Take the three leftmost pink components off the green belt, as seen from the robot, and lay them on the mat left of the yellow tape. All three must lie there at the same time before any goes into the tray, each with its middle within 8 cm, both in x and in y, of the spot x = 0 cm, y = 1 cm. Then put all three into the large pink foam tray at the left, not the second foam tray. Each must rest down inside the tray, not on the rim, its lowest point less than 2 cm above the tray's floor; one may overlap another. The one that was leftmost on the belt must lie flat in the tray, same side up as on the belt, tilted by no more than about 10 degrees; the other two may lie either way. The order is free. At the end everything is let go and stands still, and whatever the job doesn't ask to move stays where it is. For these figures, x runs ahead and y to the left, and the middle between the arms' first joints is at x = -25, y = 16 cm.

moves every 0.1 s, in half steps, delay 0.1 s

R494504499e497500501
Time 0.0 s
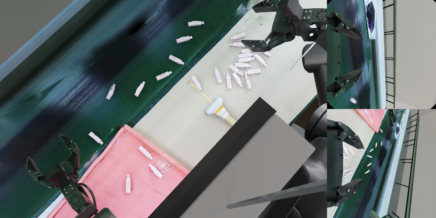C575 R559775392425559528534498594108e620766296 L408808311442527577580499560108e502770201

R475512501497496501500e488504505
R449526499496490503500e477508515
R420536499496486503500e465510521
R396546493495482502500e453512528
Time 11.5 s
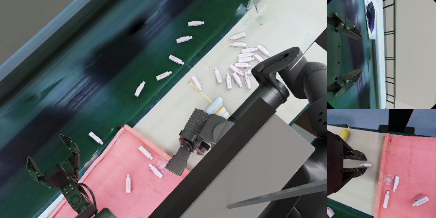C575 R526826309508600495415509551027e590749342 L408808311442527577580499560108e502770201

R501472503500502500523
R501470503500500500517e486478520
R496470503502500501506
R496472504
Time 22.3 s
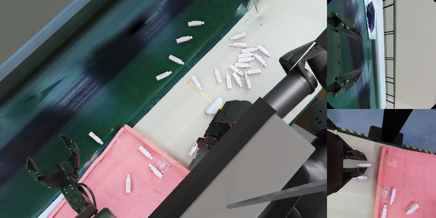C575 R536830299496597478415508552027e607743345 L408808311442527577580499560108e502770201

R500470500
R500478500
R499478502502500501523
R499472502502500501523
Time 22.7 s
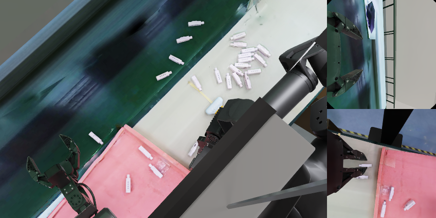C575 R536825299496597478415508552032e607742347 L408808311442527577580499560108e502770201

R498468499500500500517
R497470501500500500506
R497474501e500500500
R500486500e504504497
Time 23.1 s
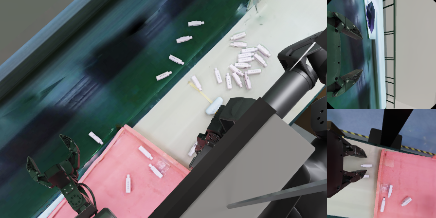C575 R536819299496598478415508552049e606741348 L408808311442527577580499560108e502770201

R502496496
hold
hold
hold
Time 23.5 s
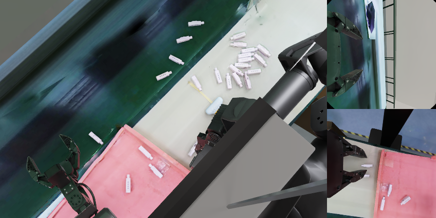C575 R536819299496597478415508552049e607740348 L408808311442527577580499560108e502770201

R504502542509506500500e508488506
R518502649530518497500e531456524
R540484779556534494500e555416538
R531482703540526495500e539438526
R553452727545528495500e548428519
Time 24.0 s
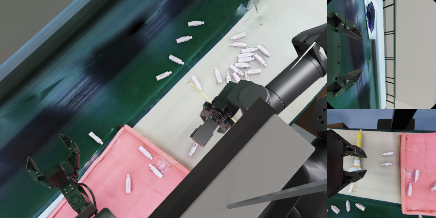C575 R542817336497600505425495566049e615729352 L408808311442527577580499560108e502770201

R591410790561538494500e568402516
R571426713546530496500e549428509
R564424654535524497500e538446499
R560434623528520498500e533454496
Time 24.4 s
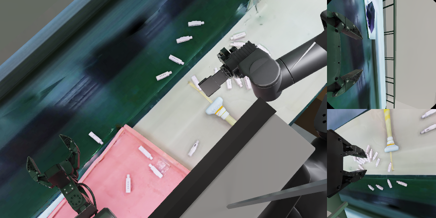C575 R556803378504594535438475574049e624716354 L408808311442527577580499560108e502770201

R540454582519514498500e521470497
R507488517
hold
hold
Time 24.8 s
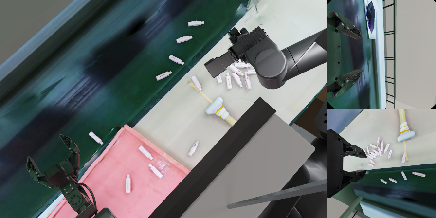C575 R561797388508590542442469576049e627712354 L408808311442527577580499560108e503771201

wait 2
L524502505489496490491
L548502511480494481491
L565490521479496479483e497498496
L564494519478494478487e484498505
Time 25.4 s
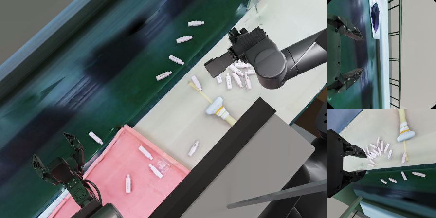C575 R561797388507590542442469576049e626712354 L414810312443540571577497564101e504771201

L564492520477496480482
L564488523478494478487
L564488525478494478482
L560488523478494478487e491496572
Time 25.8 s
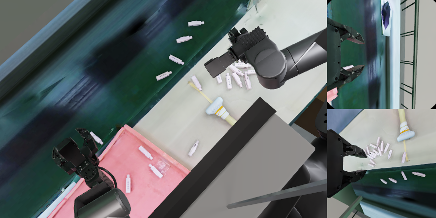C575 R561797388507590542442469576049e626712354 L430811315449565557573497568079e503771210

L556492521478492478482e491490576
L553496519477492480487
L552516521478492476482
L535534511478494478487
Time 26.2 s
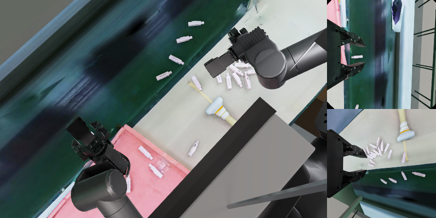C575 R561797388507590542442469576049e626712354 L442812318459581542568497573059e500769223

L517526506486498488492
L506526505487496489489
L505534503485494486491e465482525
L503534504486496488493
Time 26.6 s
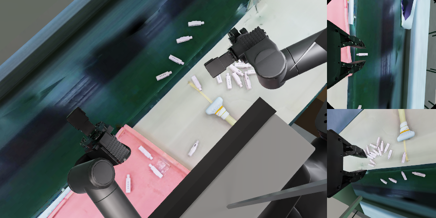C575 R561797388507590542442469576049e626712354 L446819319467589531565498576046e495766229

L497524501490498493500
L501518503494498495500
L499516502496498496500e471490499
L500516500496500496500e466490492
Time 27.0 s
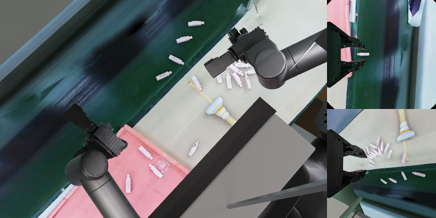C575 R561797388507590542442469576049e626712354 L446823319472592526564498577043e490763232

L494516495494500499500
L498514499495500497500
L500514500
L501512503496500498500e472490493
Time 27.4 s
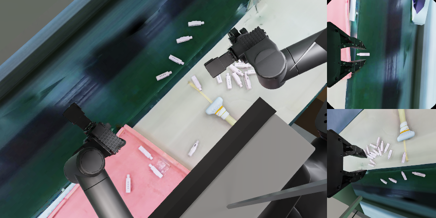C575 R561797388507590542442469576049e626712354 L445826318473594523564500577043e486762231

L502506501e473490491
L491502496
hold
hold
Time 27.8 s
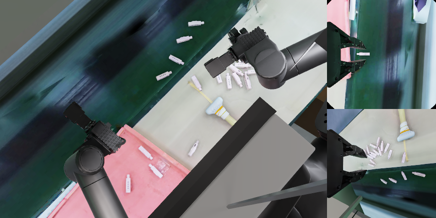C575 R561797388507590542442469576049e626712354 L446827319474594521564500577043e483761231

hold
L496512498503498499490
L495524497503498499490
L497530492500500500493
L503526495e479492488
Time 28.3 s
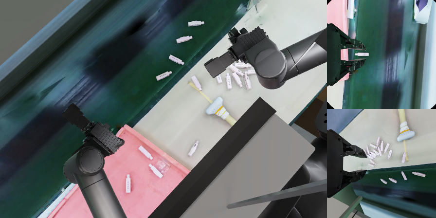C575 R561797388507590542442469576049e626712354 L444830319474594523563499578034e482760230

L502518496e474490489
L496512496
L499504502499500502466
L500502500498500499466
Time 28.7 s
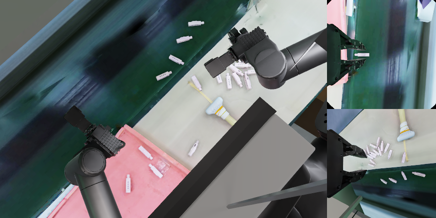C575 R561797388507590542442469576049e626712354 L445833318473594522563499578025e480760228

L500500500500500500476
L501498503500500500488
L502500501500500500488
L502502501500500500488
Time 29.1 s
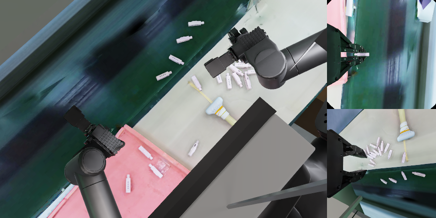C575 R561797388507590542442469576049e626712354 L444833318473594522563500578013e480759228

L502478501
L502456501
L498436504e480490495
L499430502e476488495
L491454500
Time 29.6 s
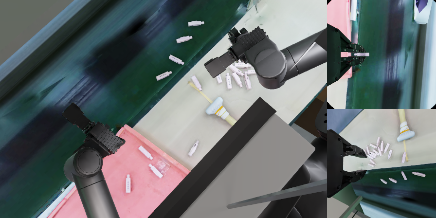C575 R561797388507590542442469576049e626712354 L445822318474594522563499578013e478759228

L496486503
L496500498
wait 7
L524494501500512500490
L551490501500526500490
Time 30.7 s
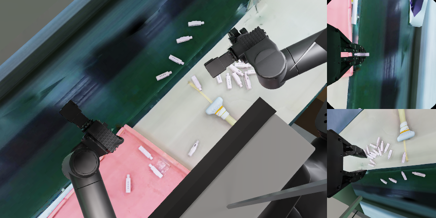C575 R561797388507590542442469576049e626712354 L446819318474594523565499576013e477758227

L569494501500532500490
L572500500500532500490e487496482
L575502501498532499490e481492484
L569500501499534502490
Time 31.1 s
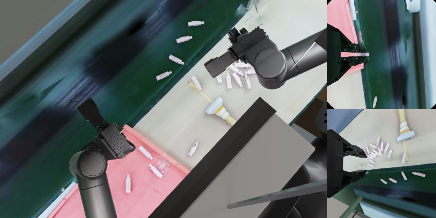C575 R561797388507590542442469576049e626712354 L460819318480594528580500559013e476758224

L572498502500534500490
L570500499500534500490
L572500502500534500490e484488501
L571500502499532502490e479484503
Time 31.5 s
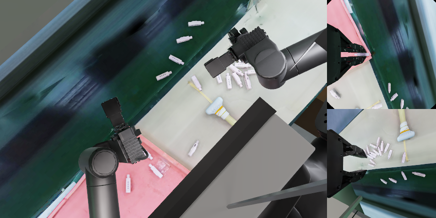C575 R561797388507590542442469576049e626712354 L474819318488594532592499538013e474757224

L571500502499534502490
L573500501500534500490
L571498502500532500490
L576498504501534498490e482482518
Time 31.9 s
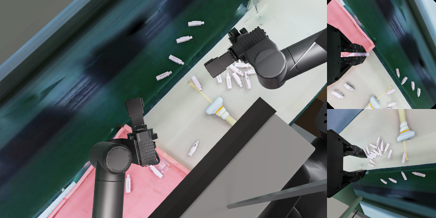C575 R561797388507590542442469576049e626712354 L488819318494594533599500516013e471755226

L576498504500534500490e479474521
L565498499501534503490
L572500500500534500490
L575500501500534500490
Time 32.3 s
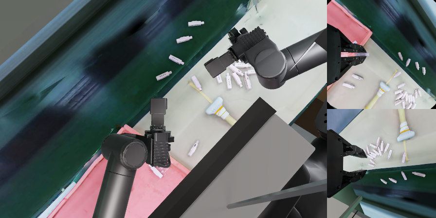C575 R561797388507590542442469576049e626712354 L502819318503594534600500492013e469751231

L572510502500534500490e488472534
L567522500500534500490e483466534
L538542499501526503490
L525556499501518503490
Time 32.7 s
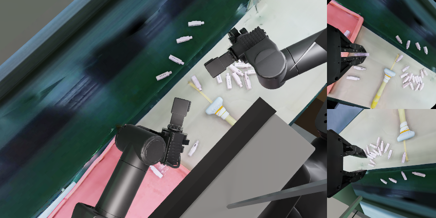C575 R561797388507590542442469576049e626712354 L514823319510594533596500471013e468748236

L513548495499510502490
L509530495e496494507
L505514498e495492506
L504508497
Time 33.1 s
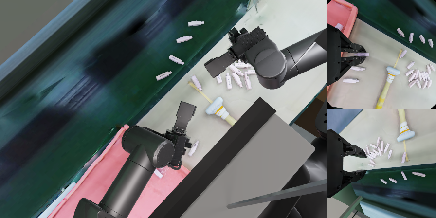C575 R561797388507590542442469576049e626712354 L515830319511594533594501467013e468747237

L504506497498500499516
L503504499499500497516
L504500500501500498513
L503500499500500500506
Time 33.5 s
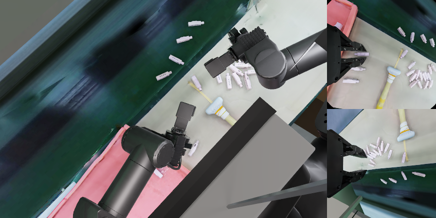C575 R561797388507590542442469576049e626712354 L515831319511594532594500467027e468747237

hold
L504500497
L504500500
hold
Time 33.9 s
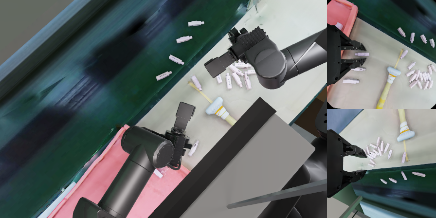C575 R561797388507590542442469576049e626712354 L515831319511594532595500467028e468747237

L503480499
L501460498
L512444495502500501514
L519440485502500501514
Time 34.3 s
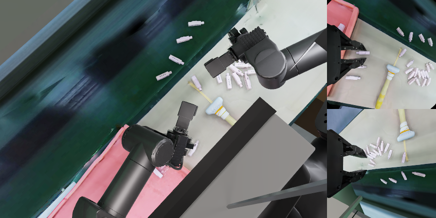C575 R561797388507590542442469576049e626712354 L516824317510594532594501467031e467746238

L518464487501500498511e490492497
L504490497e491490500
L493500501
L496500500
